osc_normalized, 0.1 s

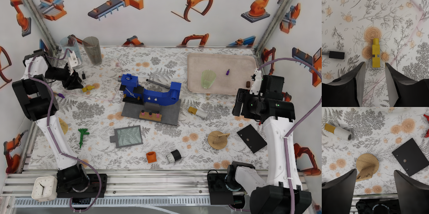R 232 -331 201, 58 0 -82, -13 -99 -9, 63. L 461 374 67, 30 -70 -65, -92 -40 1, 32. Camera -172 7 954, 49 -2 -87, -1 -100 2

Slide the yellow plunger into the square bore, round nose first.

[0.003, -0.038, 0.018, -0.020, -0.022, -0.005, -0.31, -0.001, 0.002, 0.001, 0.005, -0.003, -0.005, 0.33]
